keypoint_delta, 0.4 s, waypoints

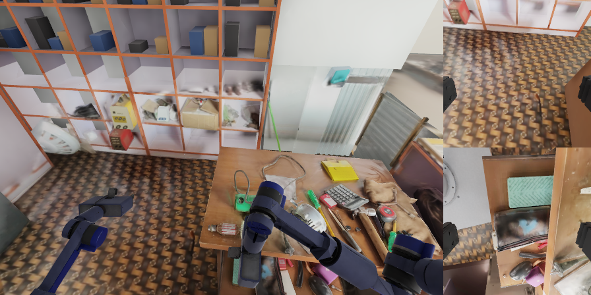R 76 658 270, 0 99 16, 16 -16 97, 82. L -411 709 543, 2 57 82, 100 -1 -1, 82. Base. Head 0 39. Camera 788, 0 63 77, 100 0 0

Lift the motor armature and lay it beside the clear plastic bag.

R500501500500499498500500498 L500500500500500500500500500 B519508501
